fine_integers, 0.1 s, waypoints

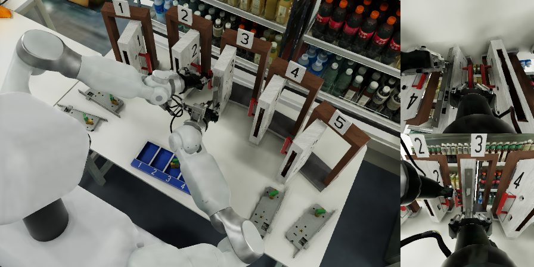R 672 -15 122, 89 10 -45, 11 -99 0, 24. L 742 50 167, 84 -20 -50, 24 97 0, 16. Camera -13 -343 1179, 44 25 -86, 50 -87 0
67191,-1463,12234,-26171,-1414,-16160,2392,74248,5002,16723,2524,20865,-1431,1616

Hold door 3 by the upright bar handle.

67187,-1522,12024,-26196,-1424,-16115,5742,74211,4936,16724,2609,20879,-1480,1012
